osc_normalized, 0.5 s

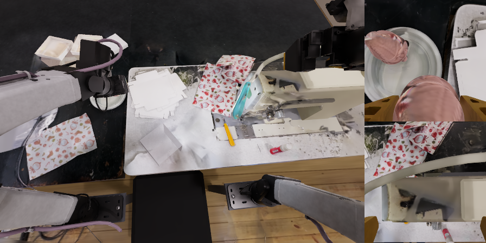R 277 -314 321, 47 0 -88, -1 -100 -1, 94. L 405 210 86, 54 9 -83, 17 -98 0, 55. Camera 53 3 568, 38 -7 -92, -8 -100 4

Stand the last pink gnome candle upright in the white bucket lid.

[0.000, 0.000, 0.000, 0.000, 0.000, 0.000, -1.00, 0.003, 0.082, -0.114, 0.005, -0.006, 0.106, 0.06]
